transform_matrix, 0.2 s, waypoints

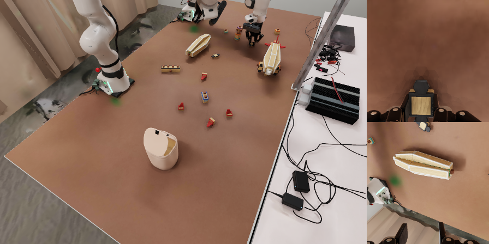R 353 -151 350, -49 47 -74, -9 -87 -49, 44. L 589 313 16, 0 0 -100, -98 21 0, 31. Camera 861 -1146 848, -33 52 -78, 87 50 -3
right matrix: 0.868 -0.088 -0.489 0.353 0.176 -0.866 0.468 -0.151 -0.464 -0.492 -0.736 0.350; gripper: 0.044
left matrix: -0.211 -0.977 0.002 0.589 -0.977 0.211 0.001 0.313 -0.001 -0.002 -1.000 0.016; gripper: 0.031

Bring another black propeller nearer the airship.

right matrix: 0.868 -0.087 -0.489 0.353 0.177 -0.867 0.467 -0.151 -0.465 -0.491 -0.737 0.350
left matrix: -0.207 -0.978 0.002 0.588 -0.978 0.207 0.001 0.311 -0.001 -0.002 -1.000 0.049; gripper: 0.000
